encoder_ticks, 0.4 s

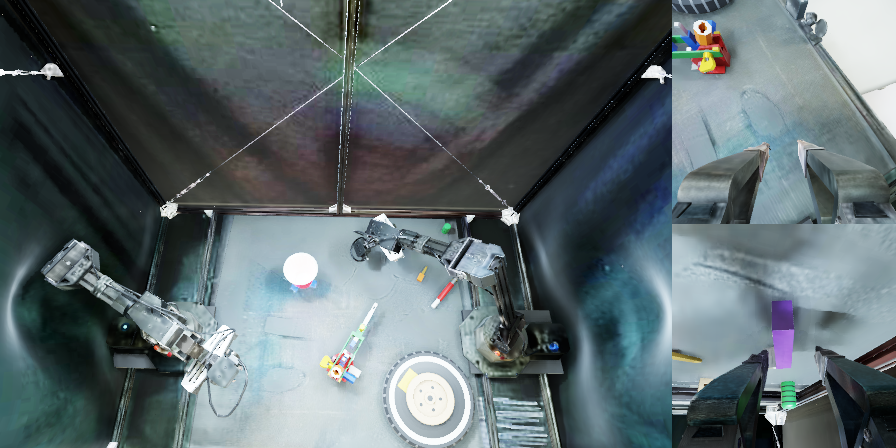R joints -37 31 0 -25 76 -46, 313 -201 31, 18 -45 -87, 94 34 2, 36. L joints -31 -43 43 1 57 0, -120 252 223, -27 -47 -84, -86 52 -1, 22. Camera -213 27 1238, 44 -1 -90, 1 -100 2
1626,2397,2051,1769,2912,1530,36,1699,1561,2533,2064,2700,2046,22

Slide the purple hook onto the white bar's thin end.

1629,2410,2062,1765,2910,1542,36,1699,1561,2533,2064,2700,2046,23
